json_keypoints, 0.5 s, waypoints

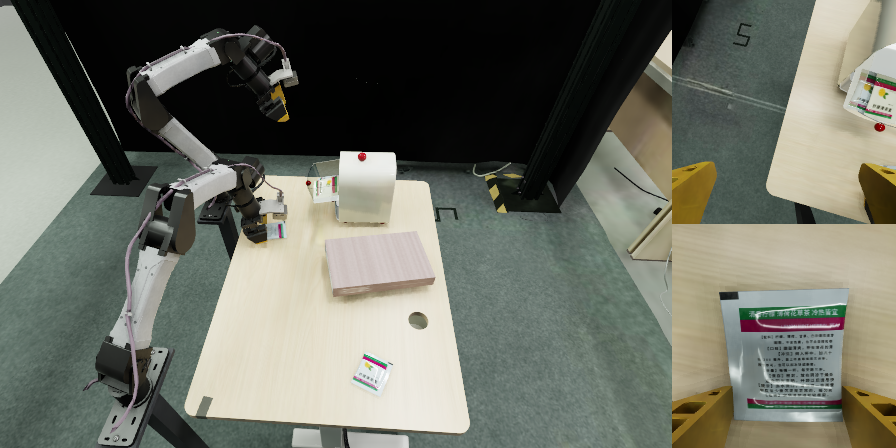R 175 180 13, 25 5 -97, 20 -98 0, 68. L 221 437 275, 54 14 -83, 26 -97 0, 93. Camera 444 -575 836, -5 69 -72, 100 6 0
{"right": {"points": [144.9, 173.9, 128.9, 166.0, 222.9, 12.9, 183.9, 137.2, 12.9]}, "left": {"points": [156.3, 419.7, 374.7, 236.0, 382.1, 275.5, 207.0, 491.5, 275.3]}}

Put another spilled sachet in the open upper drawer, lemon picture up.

{"right": {"points": [146.7, 175.3, 184.9, 167.9, 223.7, 69.1, 185.7, 140.7, 68.8]}, "left": {"points": [156.4, 419.1, 375.4, 236.1, 381.3, 276.1, 206.6, 491.3, 275.9]}}
